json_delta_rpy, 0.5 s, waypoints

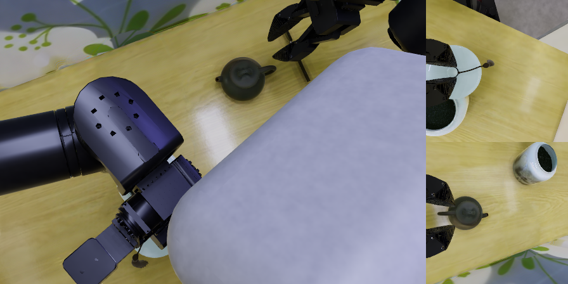R 345 -187 149, 13 51 -85, 97 -25 0, 29. L 158 151 165, -8 25 -97, 97 25 -1, 15. Camera 137 50 879, 14 -7 -99, -46 -89 0

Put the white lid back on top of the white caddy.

{"right": {"position": {"x": -1.1, "y": 0.7, "z": 0.5}, "rotation": {"roll": 0.1, "pitch": 0.2, "yaw": 0.2}, "grip": 0.33}, "left": {"position": {"x": 86.5, "y": -23.3, "z": -18.5}, "rotation": {"roll": -0.1, "pitch": -0.9, "yaw": 0.4}, "grip": 0.00}}
